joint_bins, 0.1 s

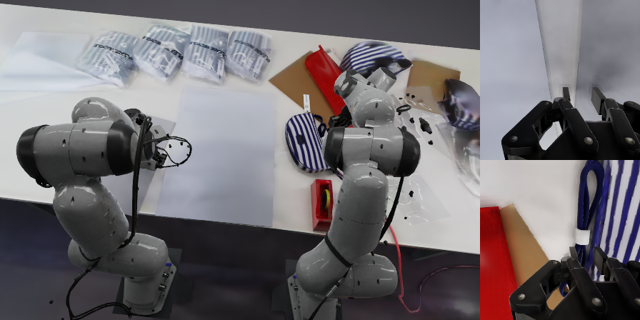R joints 4 40 -21 -92 31 116 -52, 639 -392 75, -11 29 -95, -33 89 31, 32. L joints -3 12 12 -150 -7 160 22, 417 377 24, -2 0 -100, 13 99 -1, 39. Camera -105 -14 1126, 47 2 -88, 9 -100 2

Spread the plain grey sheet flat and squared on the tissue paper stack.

128 128 128 128 128 128 128 91 128 129 127 128 127 129 129 114
